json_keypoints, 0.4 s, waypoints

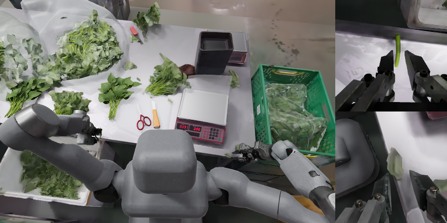R 203 -384 17, 15 48 -87, 96 -29 0, 29. L 314 412 14, 17 0 -98, 1 100 0, 17. Camera -86 -6 1095, 47 1 -88, 2 -100 0
{"right": {"points": [184.8, -441.3, 120.7, 179.3, -376.8, 16.8, 226.2, -391.1, 17.0]}, "left": {"points": [293.4, 412.9, 132.3, 314.5, 430.8, 14.2, 314.2, 394.1, 14.2]}}

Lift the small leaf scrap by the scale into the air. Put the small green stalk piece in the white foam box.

{"right": {"points": [184.7, -437.6, 114.7, 179.0, -373.0, 10.9, 224.9, -387.0, 10.8]}, "left": {"points": [296.1, 412.4, 127.6, 316.7, 428.6, 9.4, 316.5, 395.5, 9.4]}}
